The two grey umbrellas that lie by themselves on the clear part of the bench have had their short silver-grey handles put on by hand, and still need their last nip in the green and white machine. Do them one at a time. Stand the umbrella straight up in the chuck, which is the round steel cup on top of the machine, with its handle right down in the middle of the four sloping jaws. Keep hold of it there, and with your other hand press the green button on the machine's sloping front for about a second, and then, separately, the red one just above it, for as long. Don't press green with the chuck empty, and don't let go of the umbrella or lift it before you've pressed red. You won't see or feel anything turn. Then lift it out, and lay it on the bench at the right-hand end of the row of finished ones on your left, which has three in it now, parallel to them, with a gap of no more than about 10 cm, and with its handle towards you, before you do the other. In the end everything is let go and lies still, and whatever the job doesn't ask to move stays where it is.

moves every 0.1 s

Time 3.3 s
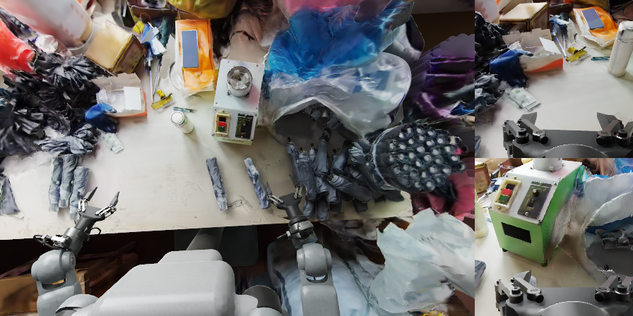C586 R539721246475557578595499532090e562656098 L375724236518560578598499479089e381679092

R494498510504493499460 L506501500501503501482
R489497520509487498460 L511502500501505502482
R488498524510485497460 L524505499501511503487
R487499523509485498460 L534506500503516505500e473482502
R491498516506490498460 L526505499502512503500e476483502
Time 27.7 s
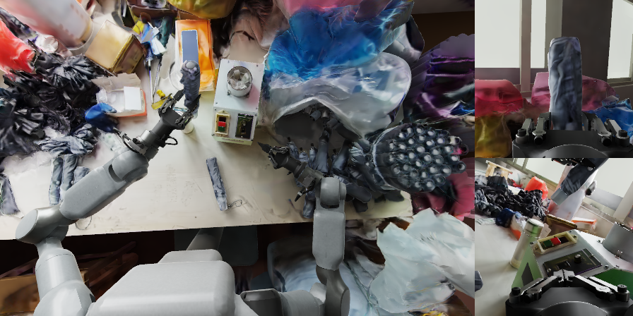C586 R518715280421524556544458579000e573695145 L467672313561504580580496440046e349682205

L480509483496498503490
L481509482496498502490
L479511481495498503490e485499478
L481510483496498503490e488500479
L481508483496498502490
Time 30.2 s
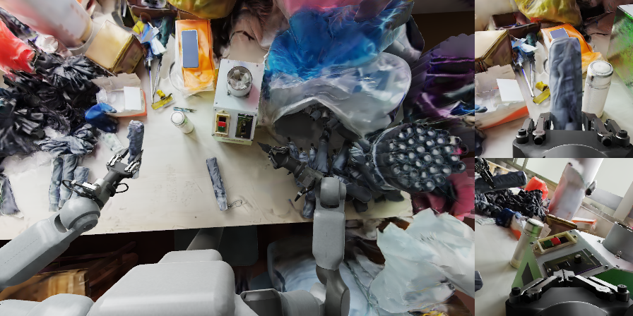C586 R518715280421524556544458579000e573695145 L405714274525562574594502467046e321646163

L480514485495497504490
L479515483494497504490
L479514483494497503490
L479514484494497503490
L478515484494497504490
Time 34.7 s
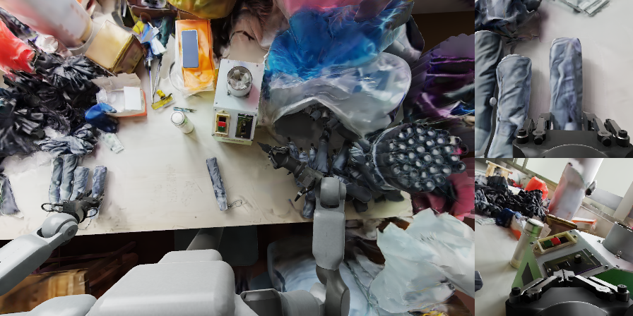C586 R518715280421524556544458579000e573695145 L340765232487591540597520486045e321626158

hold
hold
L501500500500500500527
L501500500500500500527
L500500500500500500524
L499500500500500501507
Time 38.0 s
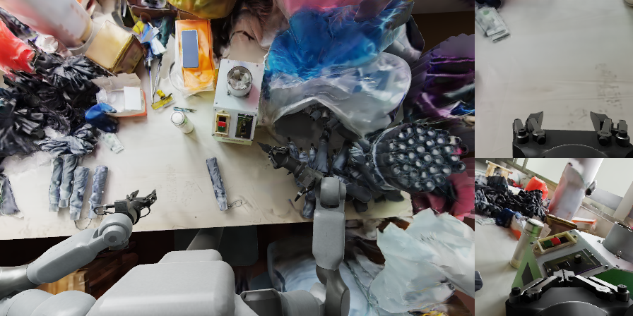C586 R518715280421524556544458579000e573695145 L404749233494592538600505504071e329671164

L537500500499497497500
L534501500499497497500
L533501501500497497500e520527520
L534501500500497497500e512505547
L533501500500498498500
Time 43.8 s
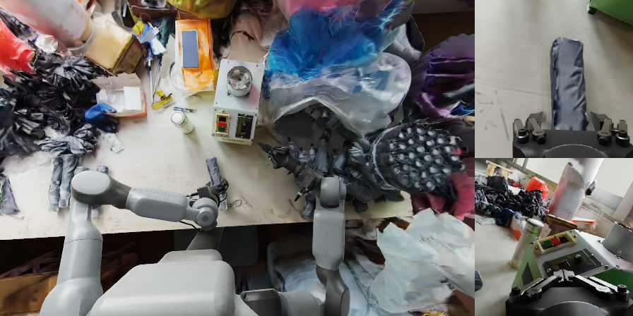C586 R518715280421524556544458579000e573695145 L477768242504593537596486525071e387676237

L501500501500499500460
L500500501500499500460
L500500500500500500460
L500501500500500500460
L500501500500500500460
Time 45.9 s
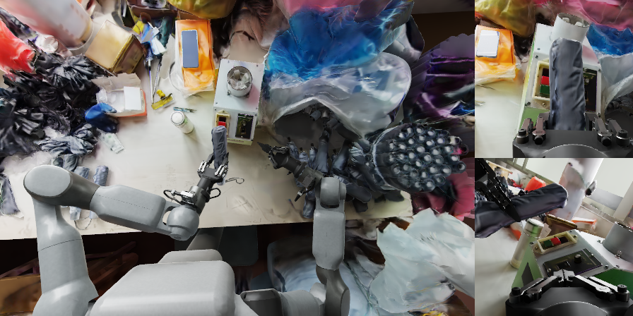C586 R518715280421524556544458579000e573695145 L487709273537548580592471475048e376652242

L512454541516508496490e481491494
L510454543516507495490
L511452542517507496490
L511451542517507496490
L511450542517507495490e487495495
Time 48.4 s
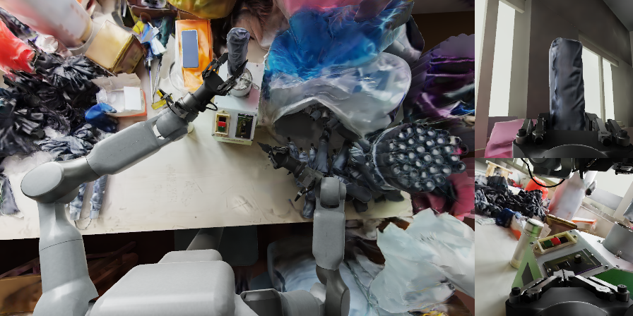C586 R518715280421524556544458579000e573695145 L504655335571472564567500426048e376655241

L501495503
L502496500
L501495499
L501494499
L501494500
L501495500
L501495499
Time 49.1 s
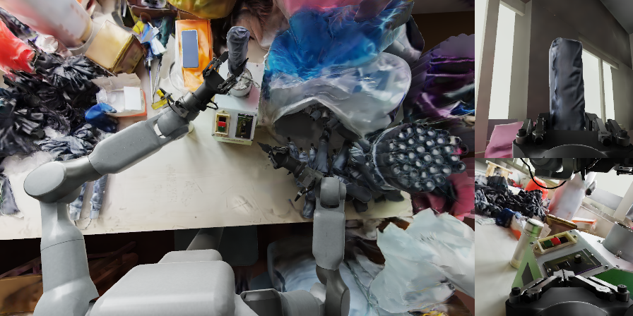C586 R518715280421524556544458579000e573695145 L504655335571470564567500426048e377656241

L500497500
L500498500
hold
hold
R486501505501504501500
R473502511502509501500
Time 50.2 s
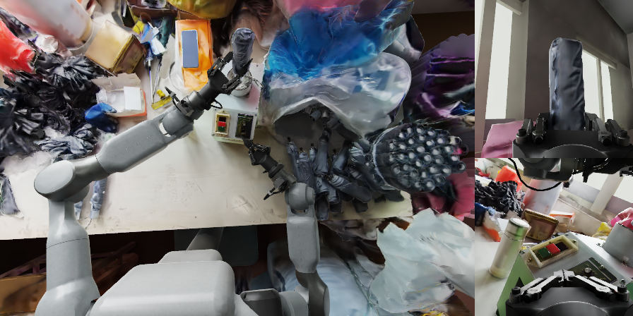C586 R502718287435521573560456567000e560703140 L507659337572470563566501425048e381660241

R469500511501509503500 L499525503
R468499508501508503500 L499525502
R480497504501505502500 L500516501
R483498503501504502500 L500512500e501514495
R486499506501504501500 L500511500e501515494
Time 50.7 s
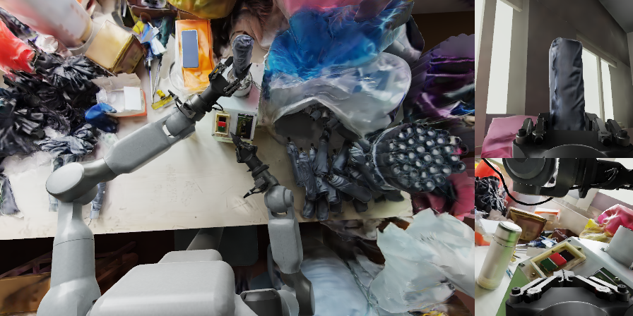C586 R492718291443519580568456559000e550708138 L507666337571469563566501425048e383666240

R483499505501504502500 L499512501
R487498504501504501500 L498510502
R488499502 L498509502
R491498502500502501500 L499509502
R493499503 L499509501e501511495
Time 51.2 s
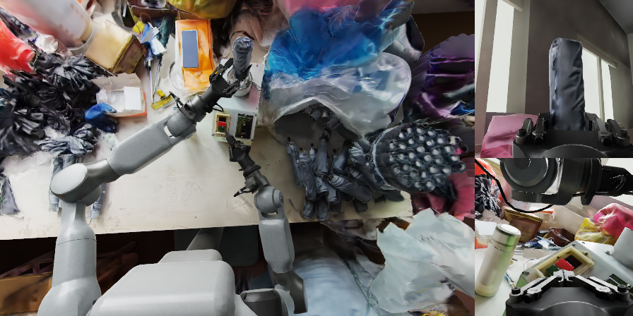C586 R487719292447518583571456555000e545711138 L507668337571469563566501425048e383669239

R492498502501502501500 L499510501e501512495
R493499503 L498510502
R492500502500502501500 L498510502
R495499502 L498510502
R496499500 L498510502
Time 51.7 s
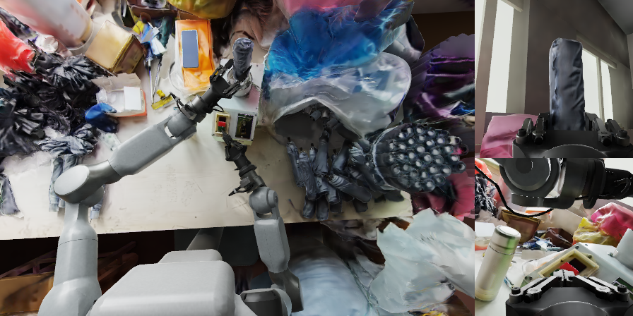C586 R485719293450518584573456553000e542712138 L508668337571468563566501425048e384672238

R499498500 L498509502
L498509502
L498509502
L499508502
L499507502
L499506502
L498506502
L498506502
L498506502
L498505501
L498505501
L498505502
L498505502
L498505501
L498505501
L498505502
R501509507 L498505502
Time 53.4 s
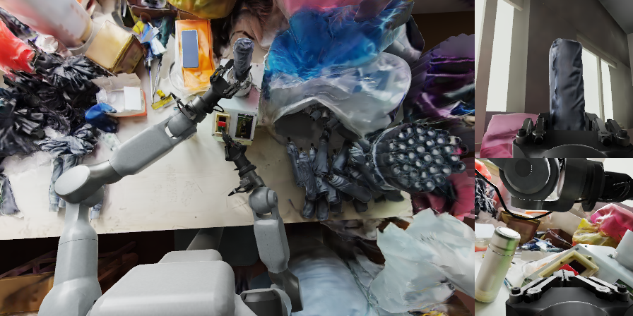C586 R485719293450517585573457553000e542712138 L508669337571469563566501425048e384672238

R501518513 L498505501
R501515510 L498505501
R501508504 L498505501
R503508501 L498505501
R503508501 L498505501
R502508501 L498505501
R502508501 L498505501
R503508501 L498505501
R503508501 L498505501
R503508501 L498505501
R502508501 L498505501
R502499495 L498505501
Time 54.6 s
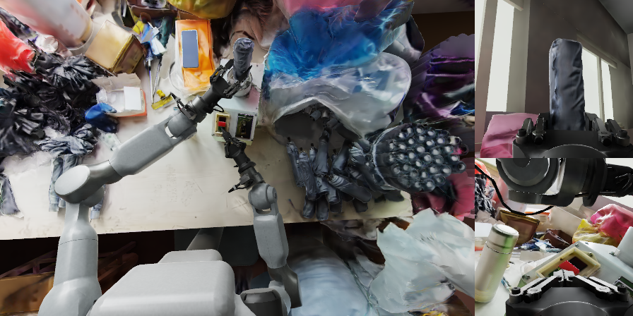C586 R484721296449516585573456552000e542713141 L508669337571469563566501425048e384672238

R501490489 L498505501
R502485500 L498505501
R503483514 L498505501
R505497520 L498505501e499507496
R505512518 L499505501e500508496
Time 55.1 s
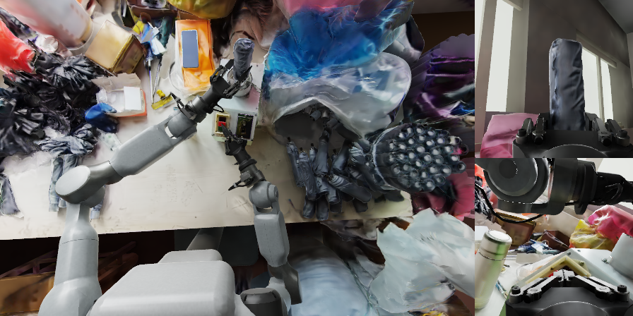C586 R485717299450517585573457552000e542714144 L508669337571469563566501425048e384673237

R503514509 L498505502
R502508503 L499505502
R502508501 L499505501
R502507501 L499504501
R503508501 L499504501
R503508501 L499505501
R503508501 L499505501
R503508500 L499504501
R503508500 L499504501
R503508500 L499505501
R502497494 L499505501
R500487487 L499504501
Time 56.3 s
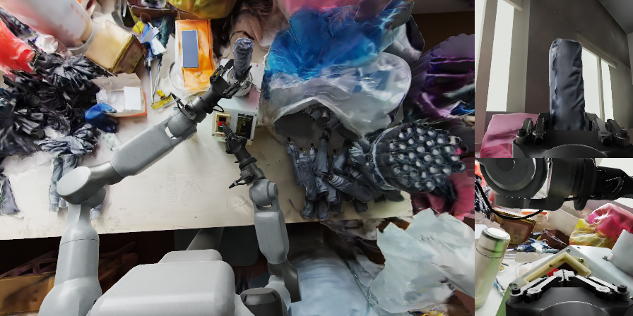C586 R485717299450517585574457552000e543714145 L508669337571469563566501425048e384673237

R509487484500497500500 L499489501
R519491486500493500500 L499475501
R527498490499493498500 L498464500
R530498488500492497500 L495458497e491493500
R533498485500490497500 L493460493e488496498
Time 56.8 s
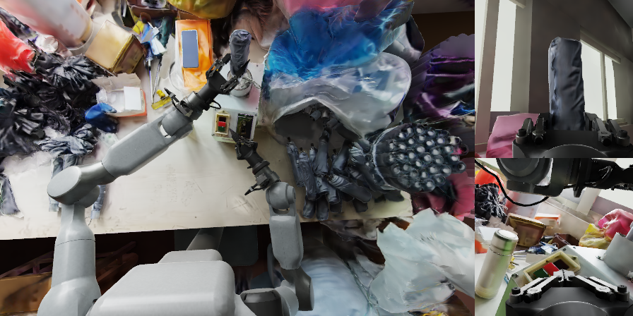C586 R494714292439518577566458562000e552709142 L505662338571472565568501426048e380670237

R533501486499491497500 L496466490501502498490
R533501486499491497500 L490475483498501500490
R533501484499489498500 L480479478495499501490
R533501486499490498500 L480482475494499501490
R534502486499491497500 L483485473495500502490
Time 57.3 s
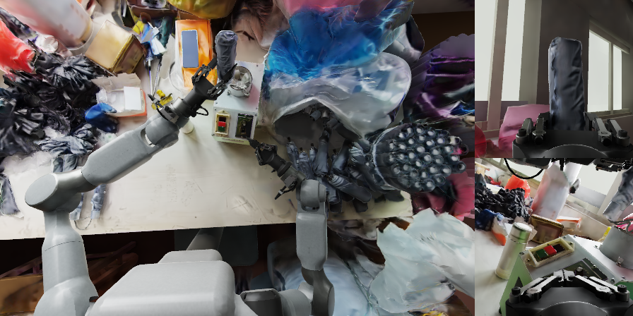C586 R509715284427521565553458574000e565701143 L495659332569483570570496429048e367668232

R533502483499489497500 L481491472494499502490
R531503485499490497500 L480493475495499502490e476503484
R519501493500495498500 L484496474495500501490e479506483
R507499499 L481501475495499501490
R500498499 L482502478495499501490
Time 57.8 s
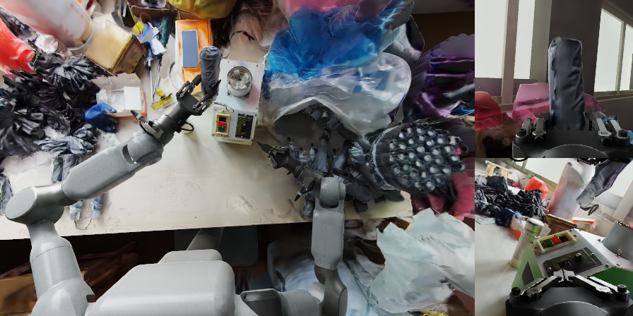C586 R519716280421524557544458579000e572696145 L483664322566497575574492434048e355668223

R499498500 L484503478495500501490
R499497500 L483505477495499501490
R499497500 L483505480496499501490
R499498500 L485505479496500501490
L483508479495499502490e484503481
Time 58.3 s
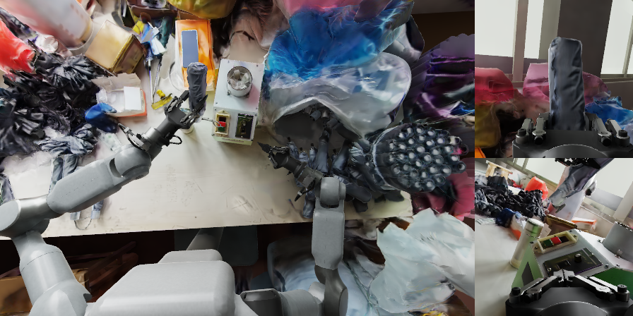C586 R519716280421524556544458579000e572696145 L472673313563509577577488438048e346666215

L484508481496499502490e486504481
L484507480496499500490
L481508480495499501490
L485507482496499501490
L485505482496499501490
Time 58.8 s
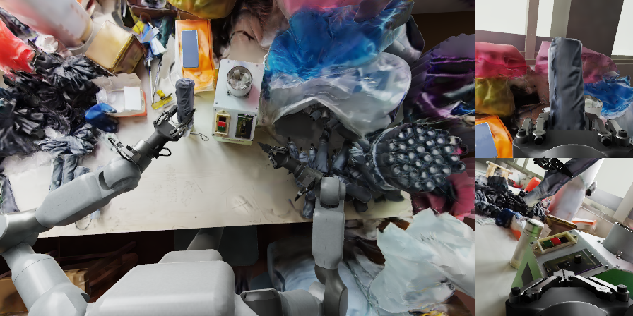C586 R518716280421524556544458579000e572696145 L461682305559521578581486443048e338666205

L483509480495499502490
L484507482496499502490
L485508481495499501490
L483509480494499501490e488497479
L483509482495499502490e489497479
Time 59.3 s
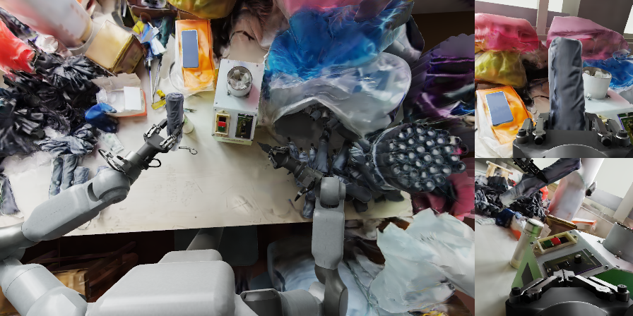C586 R518716280421524556544458579000e572696145 L449692296554534577584484448048e332662195

L484507482496499501490
L482508481495498502490
L483507483495499502490
L485507483496499501490
L482510482495498502490
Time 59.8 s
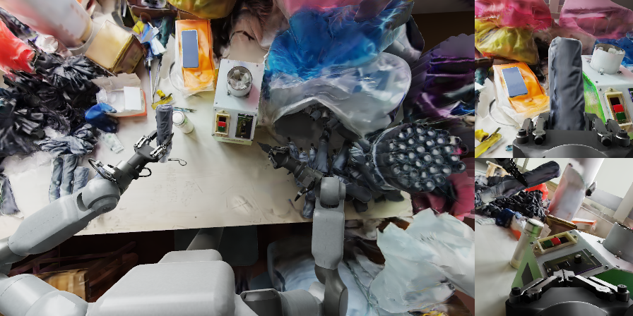C586 R518716280421524556544458579000e572696145 L438701287549545575587483454048e327658185

L485509483495499502490
L486508484495499502490
L483511482494498502490
L484511483495498502490
L484511484495499502490
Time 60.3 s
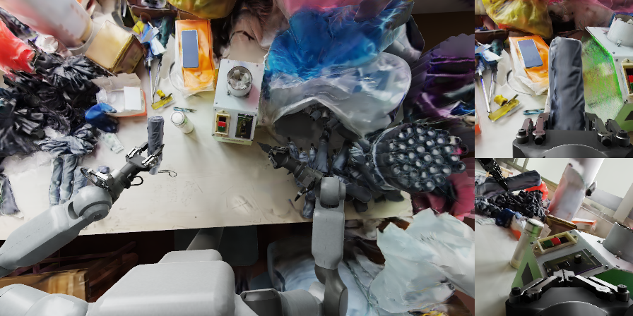C586 R518716280421524556544458579000e572696145 L427710279542557570590483460048e323652176

L483512482494499502490
L484510485495498502490
L485510485495498502490
L483512483494498502490
L484512484495499502490
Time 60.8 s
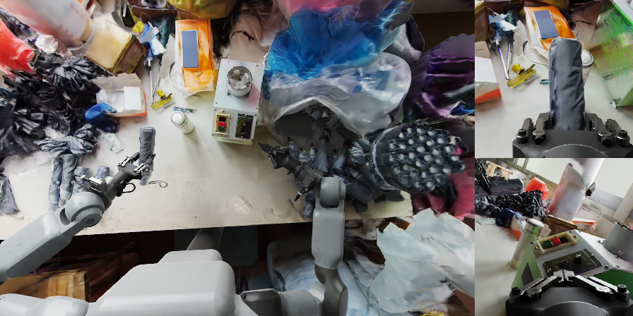C586 R518716280421524556544458579000e572696145 L415720270535568564593484466048e321646169

L485511485495499501490
L483512484494498502490
L483511486495498502490
L484511486495498502490
L481513484495498502490
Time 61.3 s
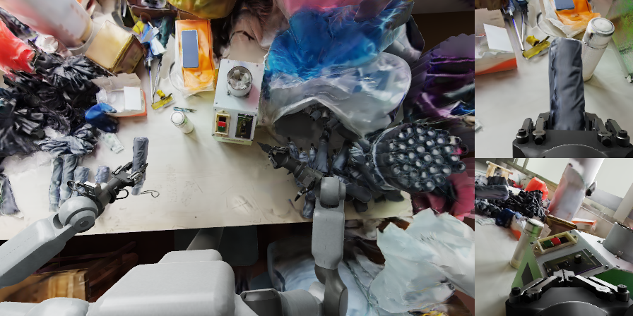C586 R518716280421524556544458579000e572696145 L404728261529577557595485472048e320641163

L483511487495498502490
L482511487495498502490
L481512486495498502490
L480513485495498502490
L482512486495498502490
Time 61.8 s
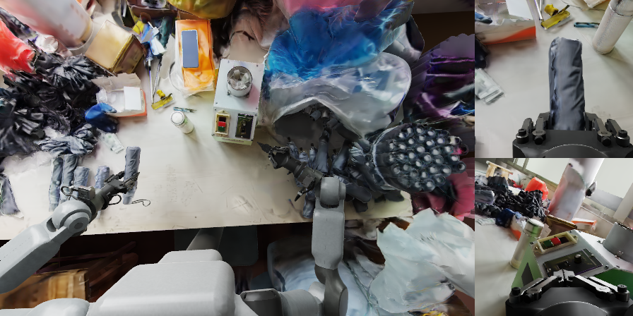C586 R518716280421524556544458579000e572696145 L393737252522584549597488477048e320636158

L480513485495498502490
L482512487496498502490
L482513487496499502490
L481514487496499502490
L481513488496498502490
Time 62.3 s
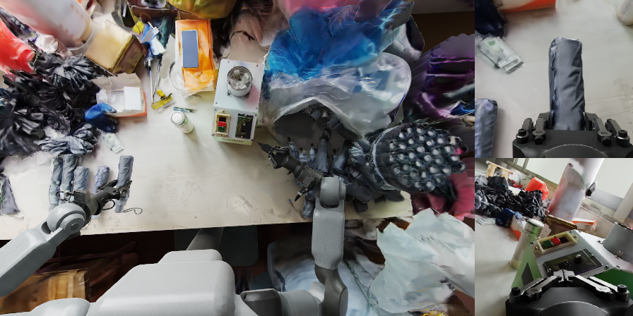C586 R518716280421524556544458579000e572696145 L381745243516590540598491482048e321632154

L482514488496498501490
L482517487497499501490
L482517488497499502490
L484519489497499501490
L486520491498499500490e500497506
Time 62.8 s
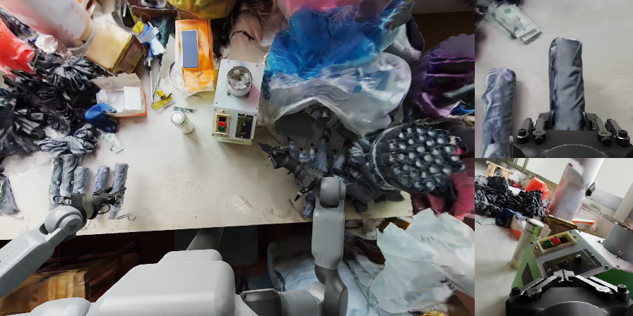C586 R518716280421524556544458579000e572696145 L370756234512593534599493485048e321631154

L486519492e500498506
L495509498500500500490
L497508500
L500509501
L499511500
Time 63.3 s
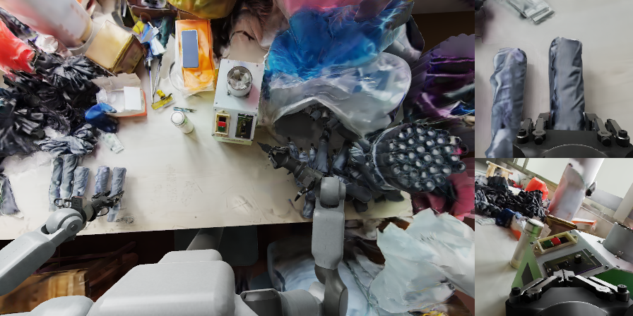C586 R518716280421524556544458579000e572696145 L365763230510594532599494486048e321631155

L501508501
L502505502
L503504502
L503503503
L504502504
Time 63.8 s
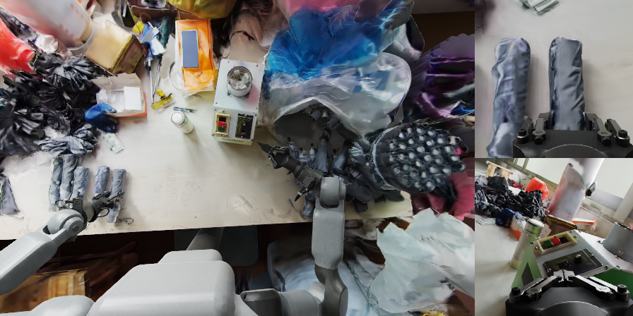C586 R518716280421524556544458579000e572696145 L363767229511594532599494486048e320632156

L504502504
L504502504
L503503503
L503502503
L503501503
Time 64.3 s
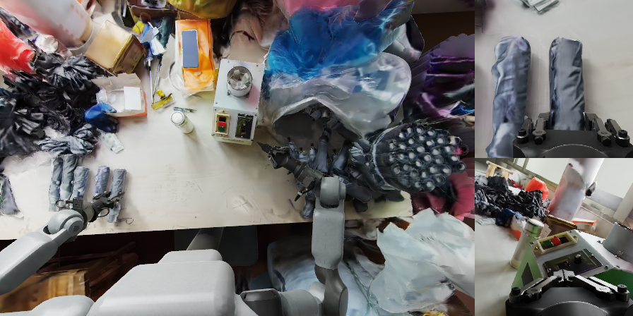C586 R518716280421524556544458579000e572696145 L363768229511594532599493486048e320632156

L503501503
L504501503
L504501503
L503501503
L503500503
L504500503
L504500503
L503501503
L504500503
L504500503
L504500503
L504500503501500500525
L504500503501500500525
L504500503500500499521
L505499504501500498506
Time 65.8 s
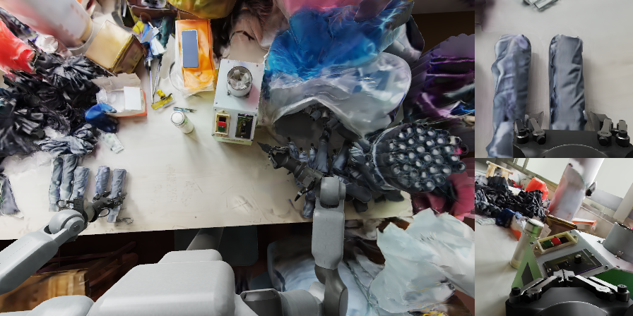C586 R518716280421524556544458579000e572696145 L363768229511594532599493486071e320632156

L504498504
L503499502
L502499500
L501486498
L500473496
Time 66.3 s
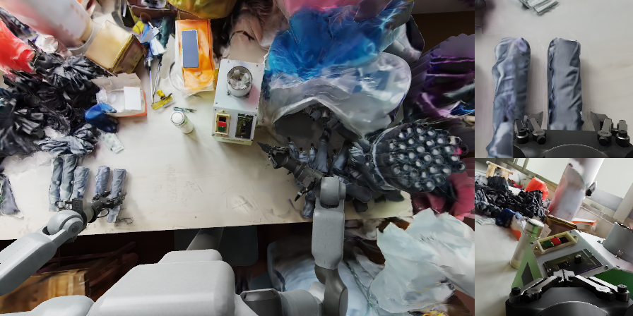C586 R518716280421524556544458579000e572696145 L363765229511594533599493487071e321629154

L498456495
L499446493
L498441493
L500441492
L501465496e512465490
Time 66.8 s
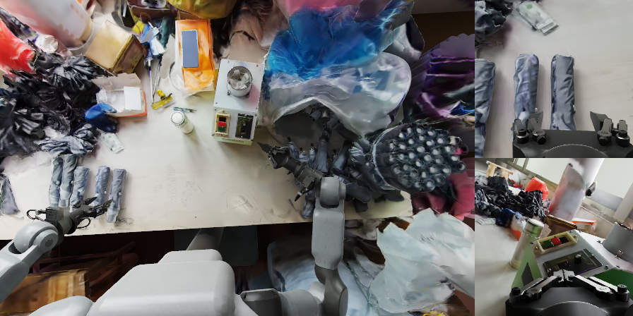C586 R518716280421524556544458579000e572696145 L361739225511594533599493487071e326609143

L502488500e505484503
L502500498
hold
hold
hold
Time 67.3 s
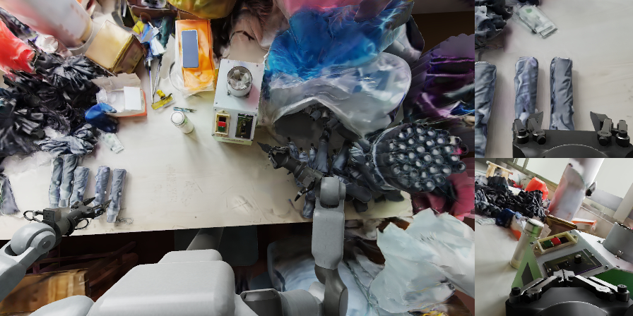C586 R518716280421524556544458579000e572696145 L362738225512594533599493486071e327605143

hold
hold
hold
hold
hold
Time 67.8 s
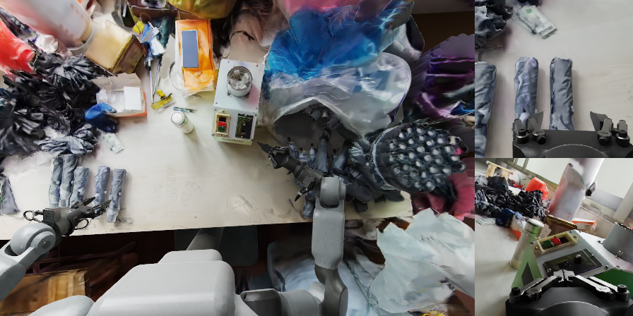C586 R518716280421524556544458579000e572696145 L362738225512594533599493486071e327605143

hold
hold
hold
hold
hold
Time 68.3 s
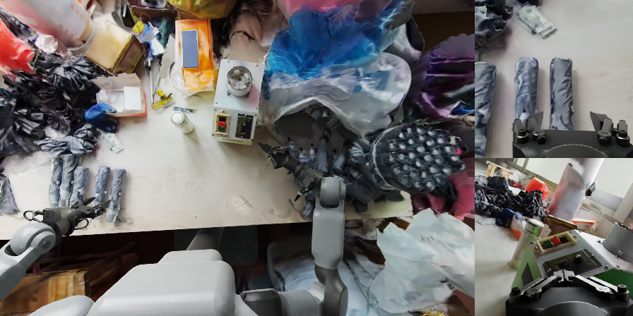C586 R518716280421524556544458579000e572696145 L362738225512594533599493486071e327605143

done
